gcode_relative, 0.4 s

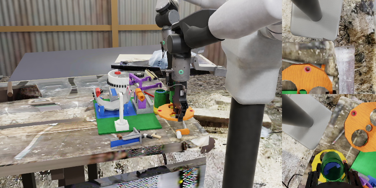R 276 -16 119, -13 19 -97, 81 59 1, 51. L 299 179 73, 0 -2 -100, -18 98 -2, 8. Camera 489 1137 531, -6 -93 -36, -100 6 0

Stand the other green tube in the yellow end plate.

T1 G91 G1 X-7.0 Y-10.8 Z-17.4 A0.3 B1.0 C4.2 S10.4
T2 G91 G1 X0.0 Y0.0 Z0.0 A0.0 B0.0 C0.0 S0.0
